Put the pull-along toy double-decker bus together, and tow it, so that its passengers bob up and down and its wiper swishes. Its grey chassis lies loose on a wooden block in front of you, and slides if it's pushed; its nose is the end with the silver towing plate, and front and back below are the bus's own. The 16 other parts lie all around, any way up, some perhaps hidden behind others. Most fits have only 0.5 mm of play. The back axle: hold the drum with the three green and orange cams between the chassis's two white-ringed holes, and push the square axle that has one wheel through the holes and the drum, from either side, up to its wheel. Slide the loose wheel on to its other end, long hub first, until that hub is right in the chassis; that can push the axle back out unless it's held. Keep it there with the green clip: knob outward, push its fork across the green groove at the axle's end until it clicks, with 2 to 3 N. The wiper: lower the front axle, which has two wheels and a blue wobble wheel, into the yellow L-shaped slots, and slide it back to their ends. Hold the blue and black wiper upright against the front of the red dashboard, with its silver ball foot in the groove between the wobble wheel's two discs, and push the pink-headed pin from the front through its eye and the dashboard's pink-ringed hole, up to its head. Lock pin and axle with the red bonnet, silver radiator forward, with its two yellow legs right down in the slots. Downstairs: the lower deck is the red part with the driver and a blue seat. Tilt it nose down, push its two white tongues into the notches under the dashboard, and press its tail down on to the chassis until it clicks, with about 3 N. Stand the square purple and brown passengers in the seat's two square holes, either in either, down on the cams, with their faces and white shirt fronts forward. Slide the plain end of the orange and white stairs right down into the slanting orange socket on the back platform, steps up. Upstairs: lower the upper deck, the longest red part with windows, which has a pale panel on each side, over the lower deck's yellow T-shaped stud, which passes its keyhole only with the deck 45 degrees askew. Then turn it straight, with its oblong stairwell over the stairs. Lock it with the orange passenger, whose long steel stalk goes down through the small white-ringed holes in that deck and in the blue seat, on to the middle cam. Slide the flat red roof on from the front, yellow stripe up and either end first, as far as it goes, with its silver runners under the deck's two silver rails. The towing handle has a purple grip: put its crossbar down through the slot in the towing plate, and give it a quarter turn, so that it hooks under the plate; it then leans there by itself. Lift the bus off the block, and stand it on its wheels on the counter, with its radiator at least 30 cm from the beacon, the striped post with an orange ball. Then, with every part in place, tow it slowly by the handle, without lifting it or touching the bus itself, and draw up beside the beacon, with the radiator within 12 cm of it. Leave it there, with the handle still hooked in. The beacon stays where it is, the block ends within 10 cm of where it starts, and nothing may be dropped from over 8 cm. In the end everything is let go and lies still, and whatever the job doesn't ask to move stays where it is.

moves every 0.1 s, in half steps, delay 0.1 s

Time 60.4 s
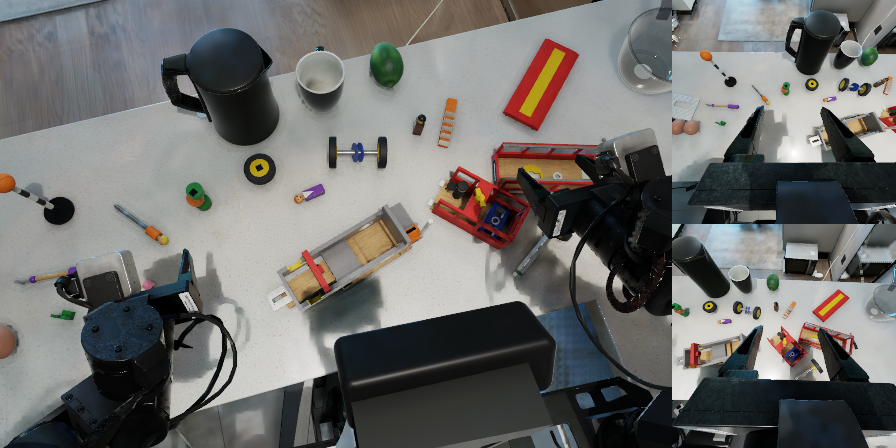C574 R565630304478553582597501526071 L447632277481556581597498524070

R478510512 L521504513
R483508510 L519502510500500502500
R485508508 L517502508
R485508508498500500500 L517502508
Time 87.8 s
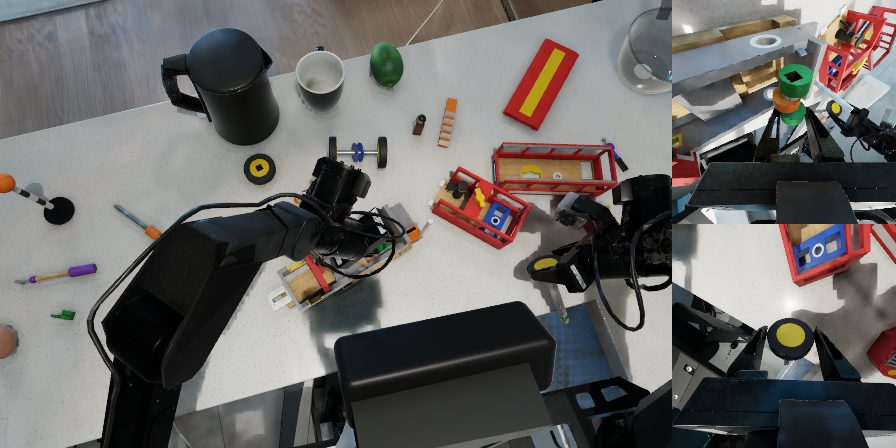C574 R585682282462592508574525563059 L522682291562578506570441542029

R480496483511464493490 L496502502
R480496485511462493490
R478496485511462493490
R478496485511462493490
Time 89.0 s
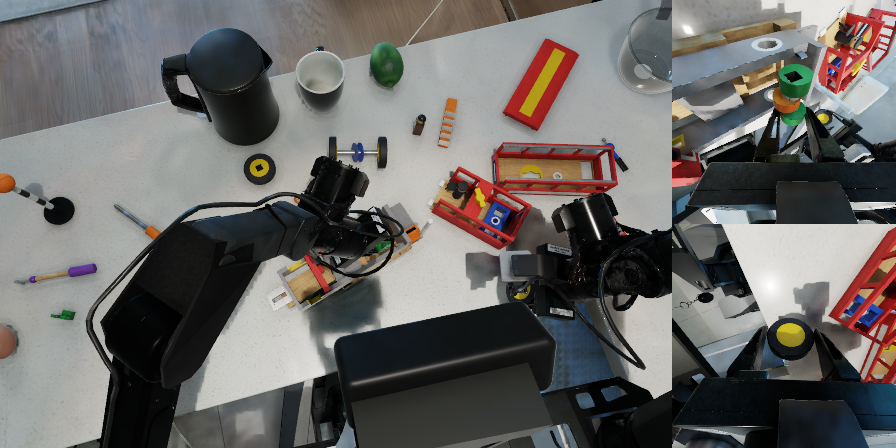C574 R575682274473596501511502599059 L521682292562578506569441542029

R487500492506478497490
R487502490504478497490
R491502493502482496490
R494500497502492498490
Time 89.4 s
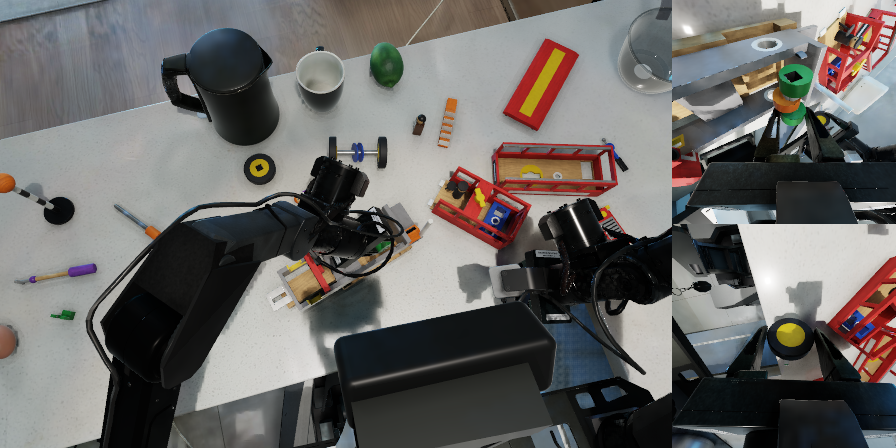C574 R572682272476597501496498600059 L521682292562578506569441542029

hold
hold
hold
R495500495504484497490
R487500490507468495490
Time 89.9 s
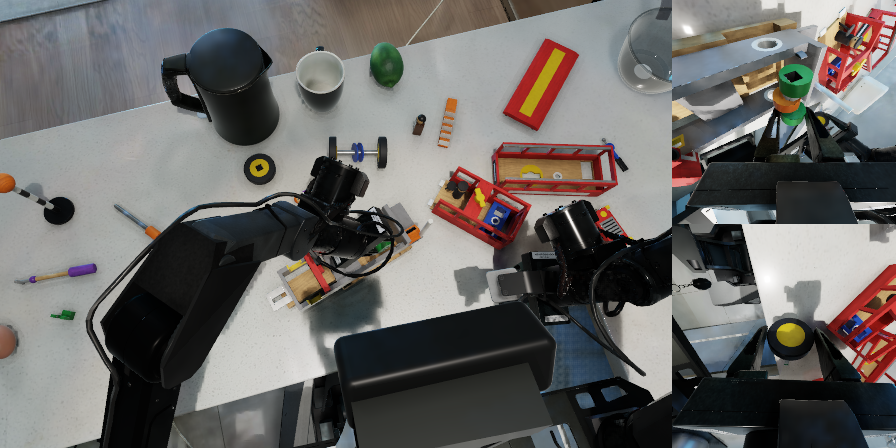C574 R572682272477597501492497600059 L521682292562578506569441542029

R480500485509462495490
R478502485509462493490
R475502487509462493490
R473502489509462495490
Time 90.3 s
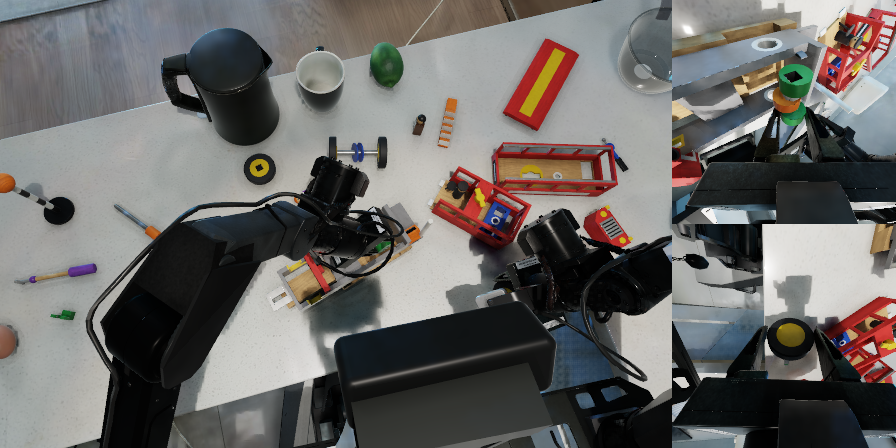C574 R569682270481598502467491594059 L521682292562578506569441542029

R473502489509462495490
R475502489509462493490
R475502489509462493490
R475504487509462493490
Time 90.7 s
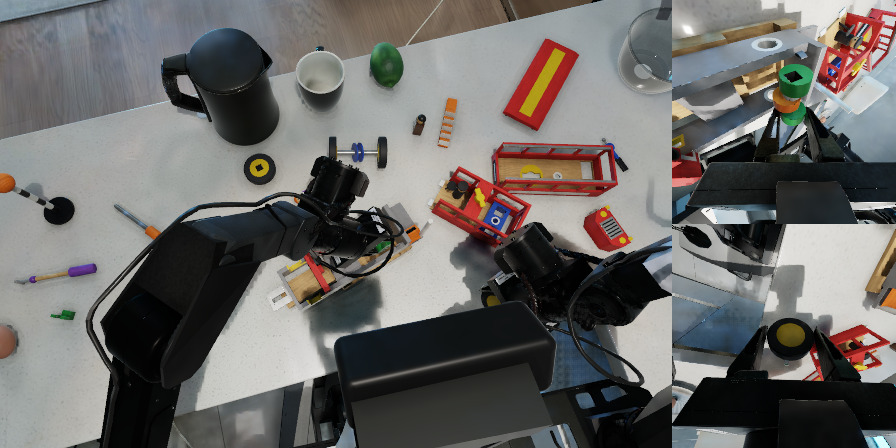C574 R564683268485599505443488581059 L521682292562578506569441542029

R475506487509462493490
R475506489507462493490
R473506491509462493490
R475506491509462493490
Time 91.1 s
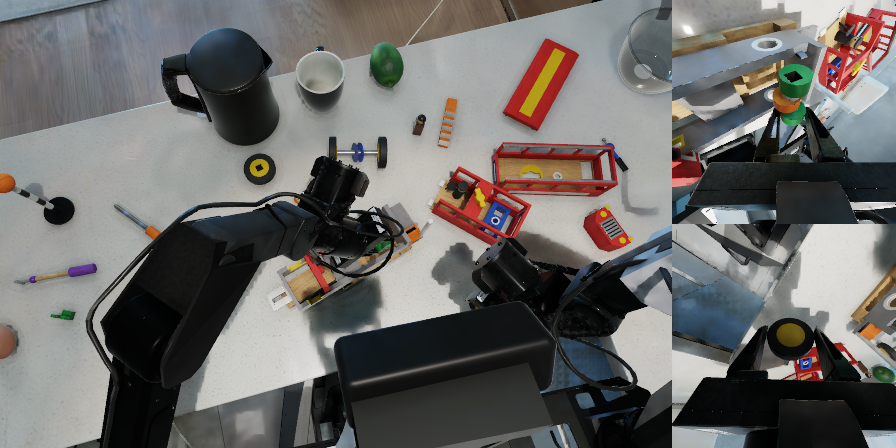C574 R560683266489599508423487562059 L521682292562578506569441542029

R475508489507460493490
R475508493509462493490
R474508495509464493490
R472510495507462493490
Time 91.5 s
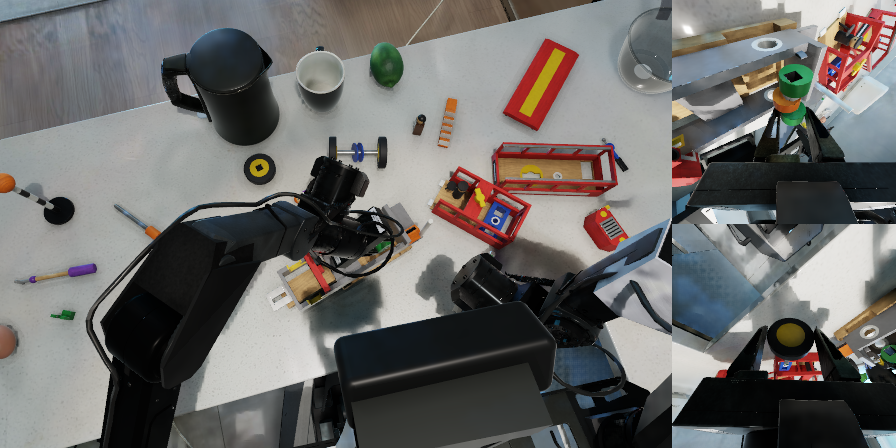C574 R556685264492599511408489538059 L521682292562578506569441542029

R472510495509462493490
R472510495509464493490
R472510495507462493490
R472512499509462493490
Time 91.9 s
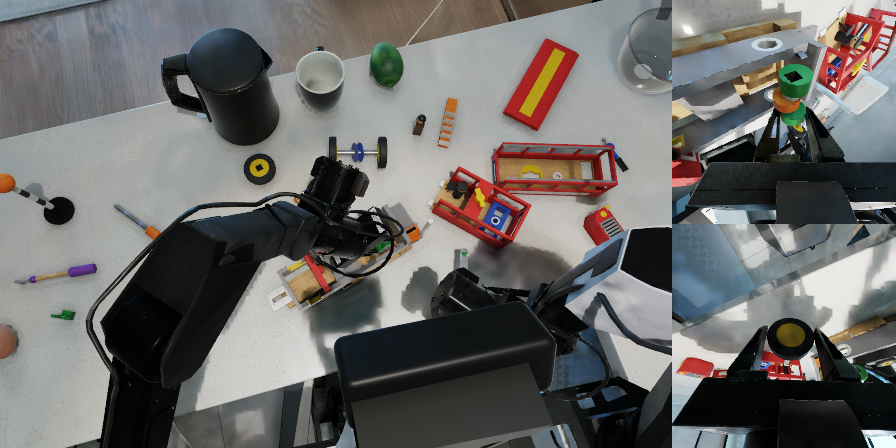C574 R551686264494599515401492512059 L521682292562578506569441542029

R472514499509464491490
R472514499509464491490
R472514499507462491490
R472514499507464493490
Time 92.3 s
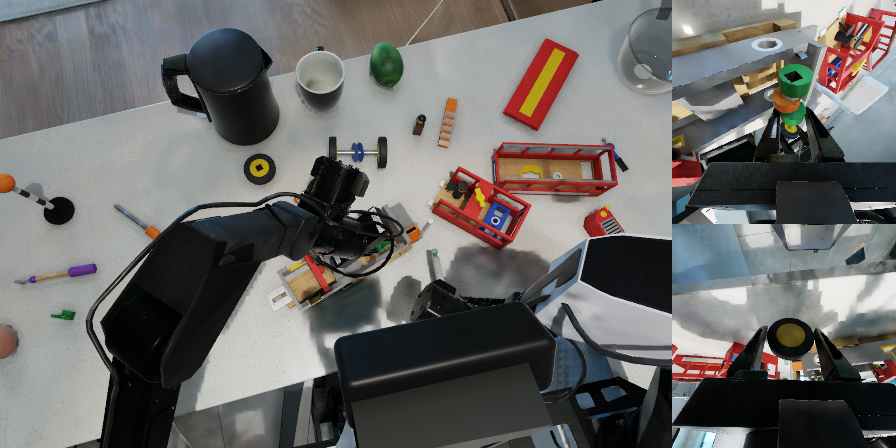C574 R545689263496598520401499484059 L521682292562578506569441542029

R480508500504480497490
R484508500504482497490
R484508502507478495490
R482508500506478497490
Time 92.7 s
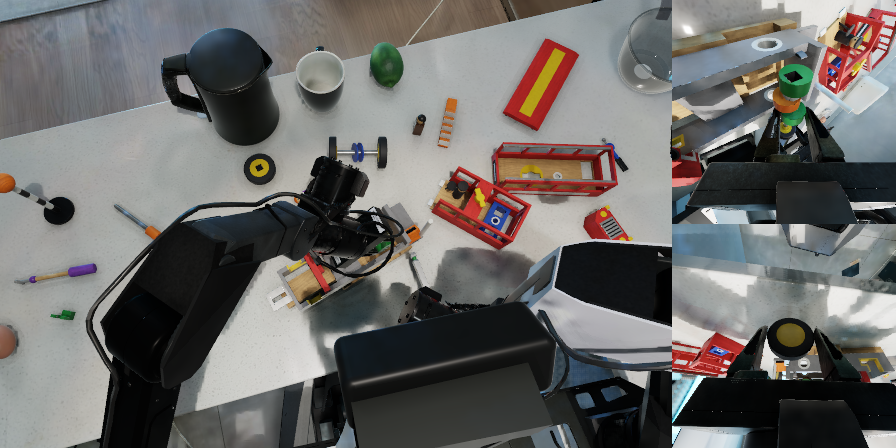C574 R542690263496597523406504467059 L521682292562578506569441542029

R488506499502488498490
R488504501502488498490
R486506500504482497490
R486508500505480495490
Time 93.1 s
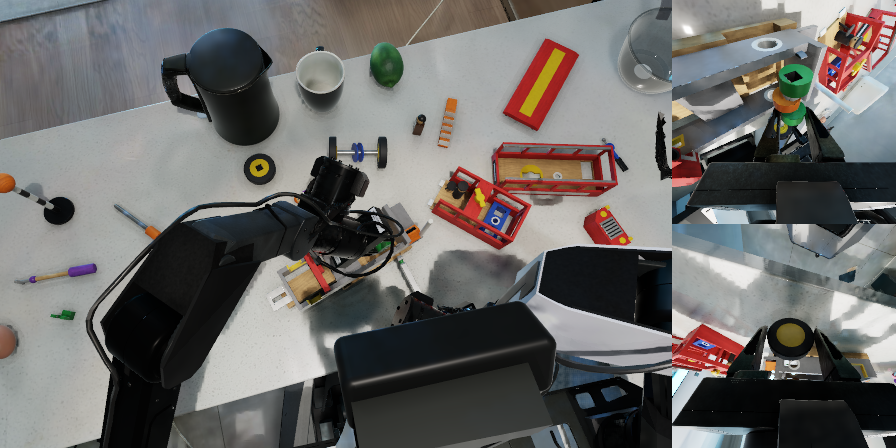C574 R539691263495597525410507456059 L521682292562578506569441542029

R486508500504482497490
R490504501502492498490
R496500502
hold
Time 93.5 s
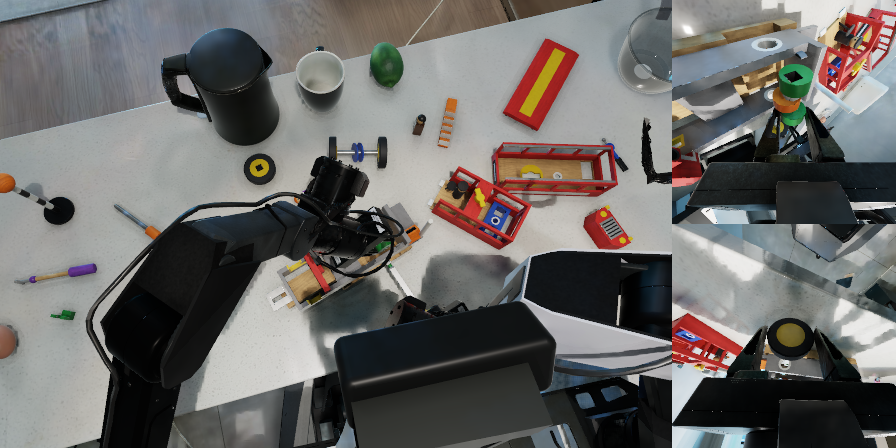C574 R537692263495596527415510448059 L521682292562578506569441542029

hold
hold
R502500500502500498490 L500518502502500502490
R504502500502502496490 L498532502
L496534500
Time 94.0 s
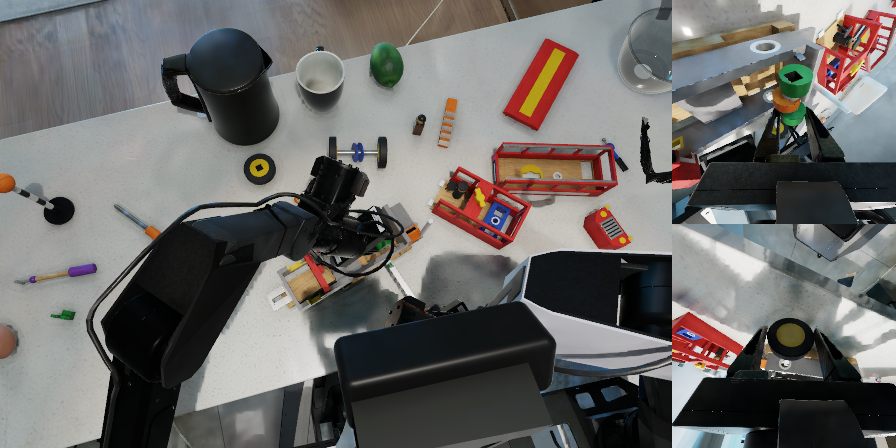C574 R537692263495596528415511449059 L522682293563578507569441541029

L497534496
L500528498
L500524498
L500520498
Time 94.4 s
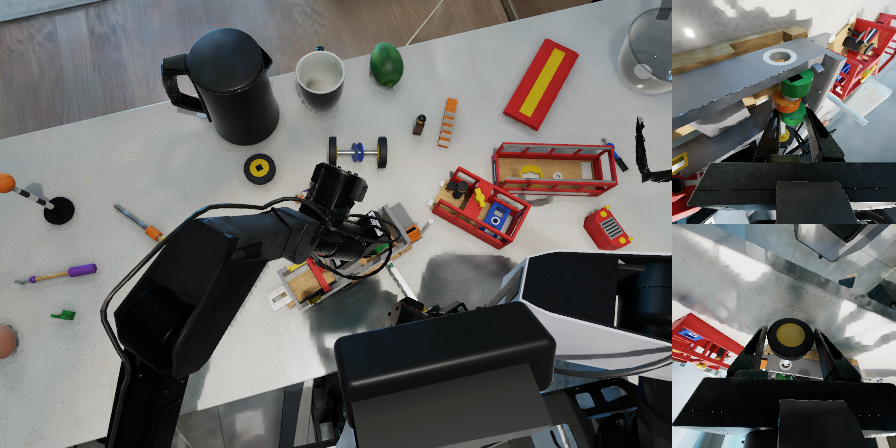C574 R537693263496596528415512449059 L521688292562578507569441541029

L500516498
L500516498
L500518500
L500520498
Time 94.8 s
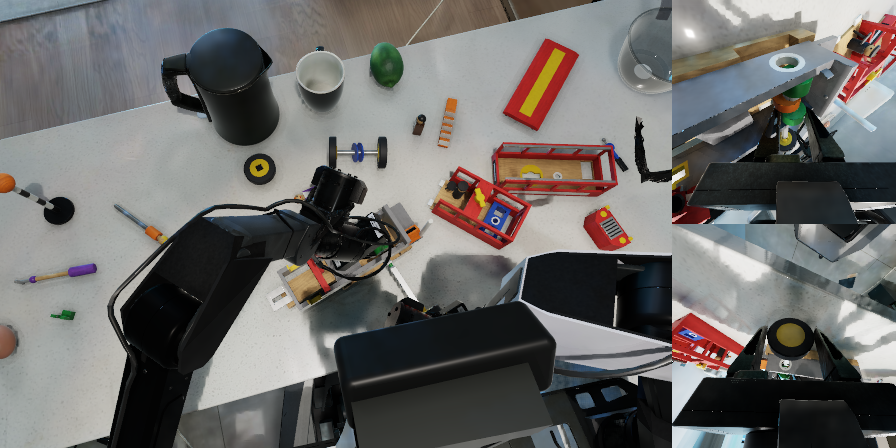C574 R537693263496596528415512449059 L521690292562578508569441541029

L498516496
L498508498
hold
hold
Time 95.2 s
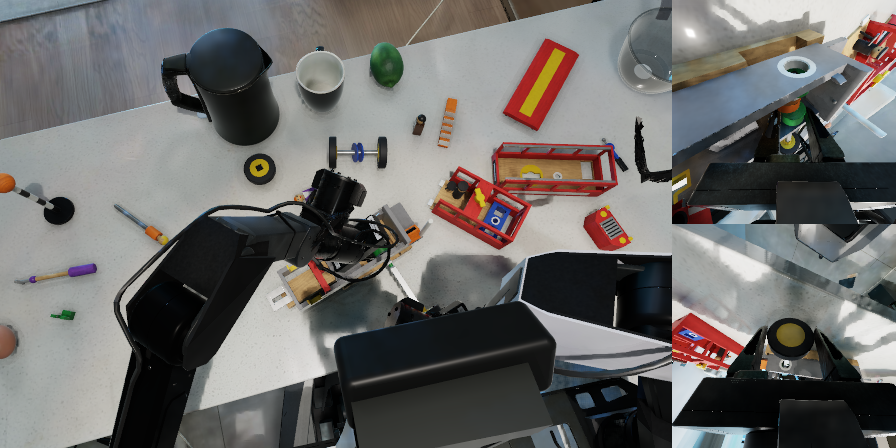C574 R537693263496596528415512449059 L521693292562578507570442542029

hold
R495500511
R490502519
R487502521
R496504514
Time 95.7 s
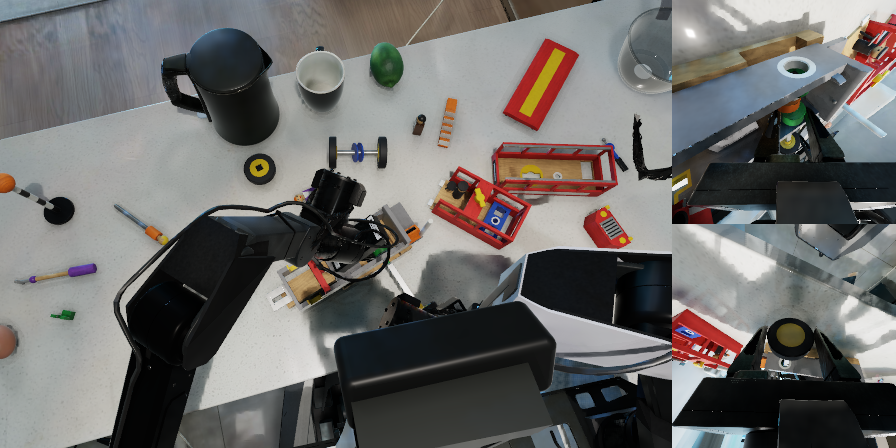C574 R536693265496596529415512449059 L521693292562578507570441541029

R499502506
R502502504
R499500506
R497500508
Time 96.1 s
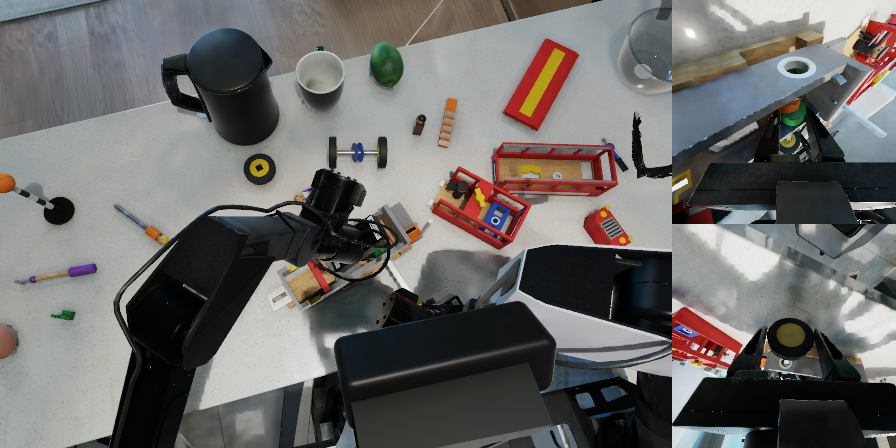C574 R535693266496596529415512449059 L521693292562578507570441541029

R497502510
R497502510
R497500512
R495500511
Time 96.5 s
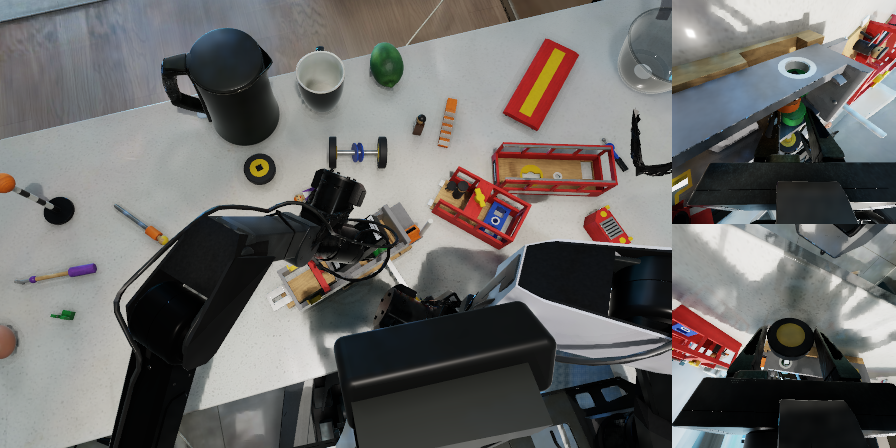C574 R535693267497596528415512449059 L521693292562578507570442541029

R492500513
R492500513
R495500511
R497500508
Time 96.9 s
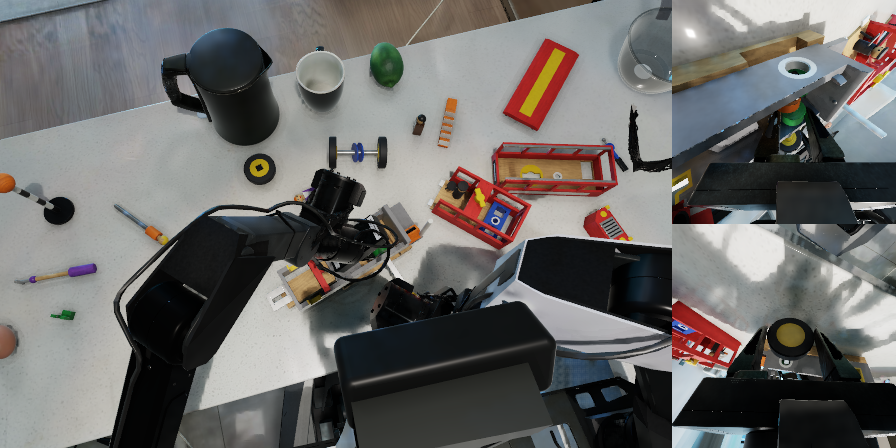C574 R534693269497596528415512449059 L521693292562578507570442542029

R497500506
R500500504
hold
hold
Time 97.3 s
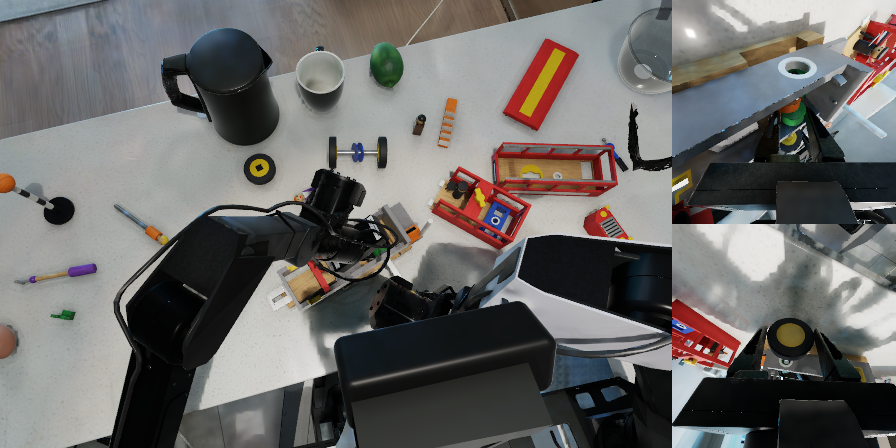C574 R534693270497596528415512449059 L521693292562578507570442542029

R492500513
R485500524
R480500532
R478500536
R475498537 L503500494
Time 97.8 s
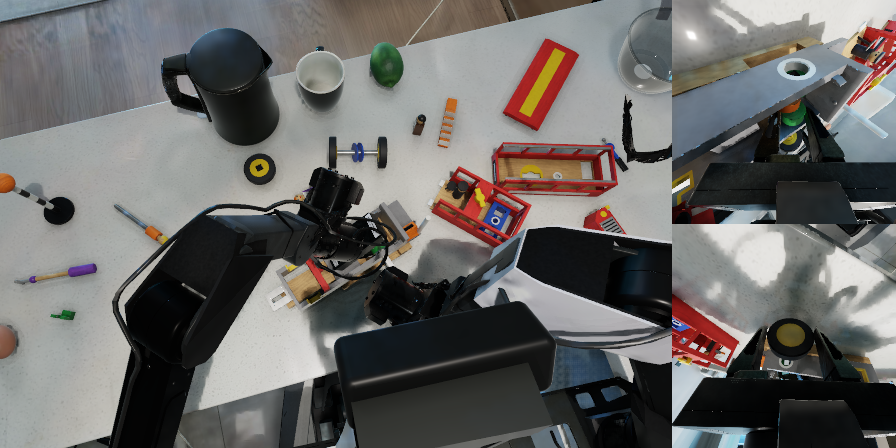C574 R532693272498596527416513448059 L520693293561579508569441542029

R476496533 L505500493
R481496528503502504490 L505498493
R483496524 L505498495
R485496522 L505500495
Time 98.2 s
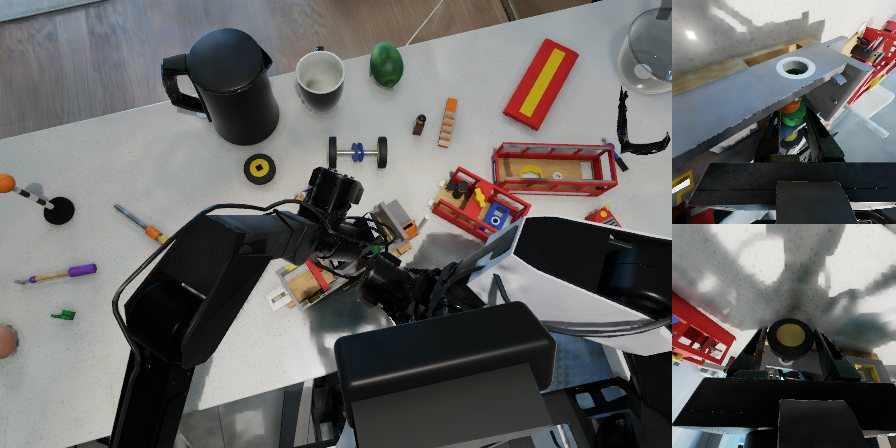C574 R529693277498596527415512448059 L520693293561579508569441542029

R485496520 L502500496
R485498520
R485498520
R486496518
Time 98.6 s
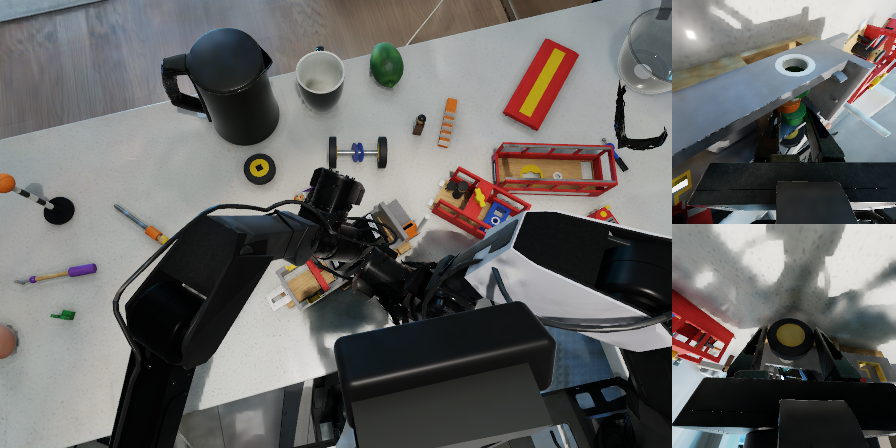C574 R528693279498596527415512448059 L521693293561579508570441542029

R490496515
R493498511
R493498507
R493498507
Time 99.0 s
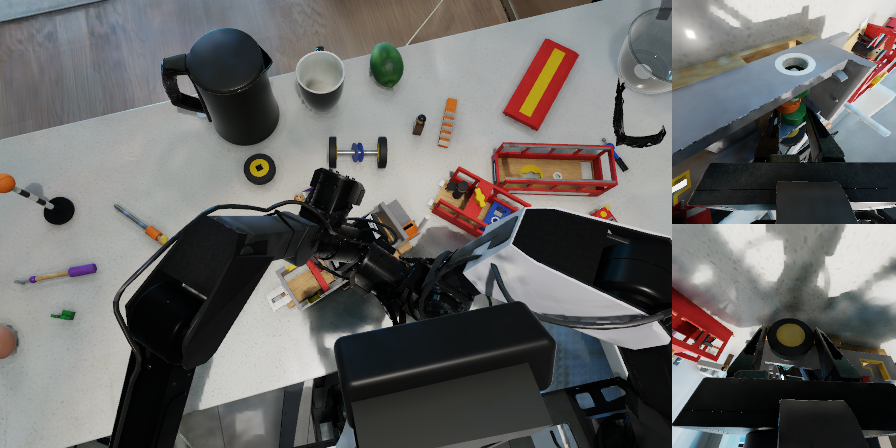C574 R527693280497596527415512448059 L521693293561579508570441542029

R493498507
R493498507
R495498505
R495496505
R496498503
R498500504
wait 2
R495494507502502502490 L506496497500502500514
R492490513504502502490 L513492495498502498508
R493492511 L511494495498502498506
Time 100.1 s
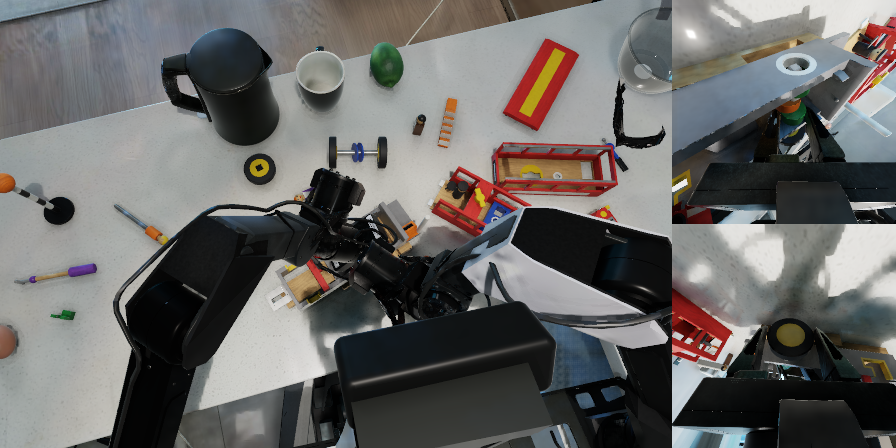C574 R526693282496596528415512449059 L521693292562578507570442541034

R504496497 L501498506
R507498491 L473480511
R507500491 L450458510502496502500
R507500491 L456464511504494502500
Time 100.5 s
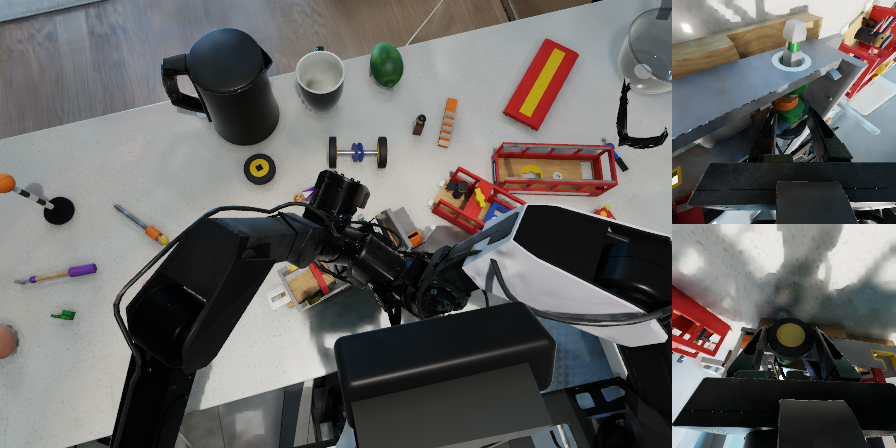C574 R525692283495595530414511450059 L522690290563577504570441541037

R507500491 L454464515503494504500
R509500493 L449462508502496504500
R507500493 L440450511503496504500
R502498496 L440442515506494503500
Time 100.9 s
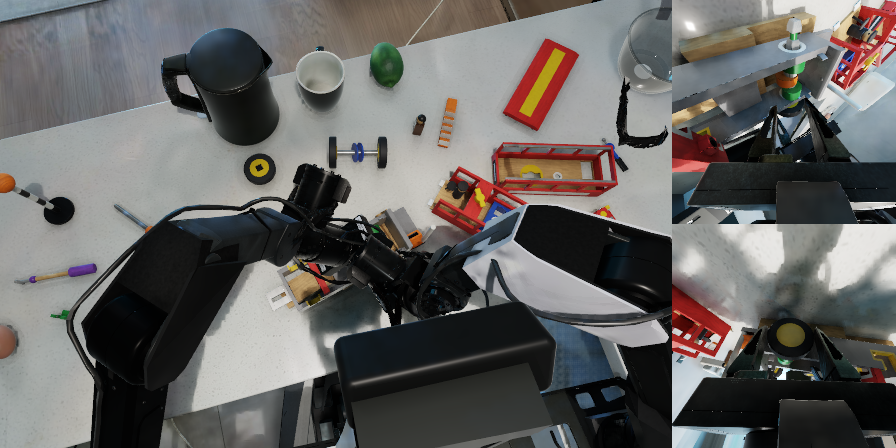C574 R525692283496595530414512450059 L515682289563578504570442541037

R500502504498496498490 L442444509504494502500
R497506512496496498490 L445452507502494502500
R495506511 L458468511
R494506513 L464474514504496502500
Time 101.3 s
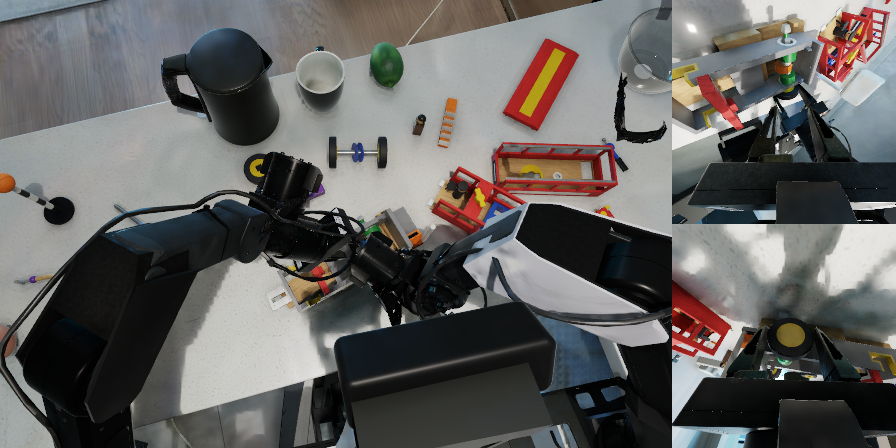C574 R525692283496596528416512448059 L507671288563577505569441541037

R497504512498500500490 L466476512503496504500
R497504512 L466478514503496504500
R497504510 L472478517504496502500
R497504510 L474484517504494502500
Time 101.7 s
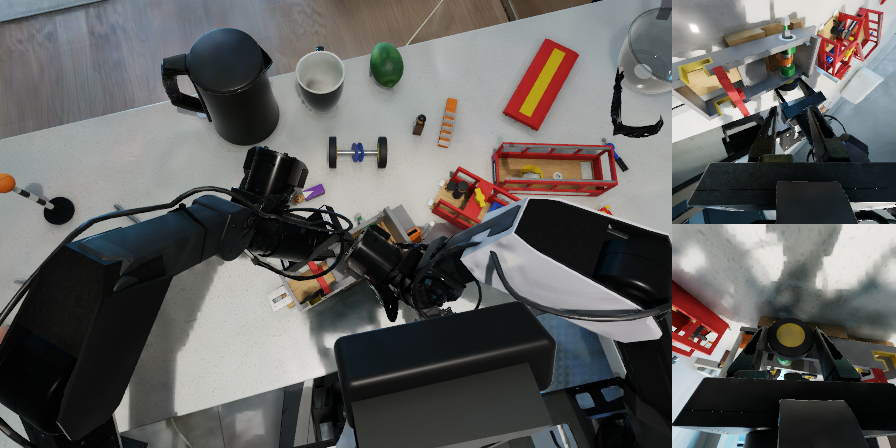C574 R525692285497596527416512447059 L503666288563578504570441541037

R497504508 L478488517506494503500
R495504511 L482494516504496502500
R492504513 L484500514
R492504515 L484502512502496502500
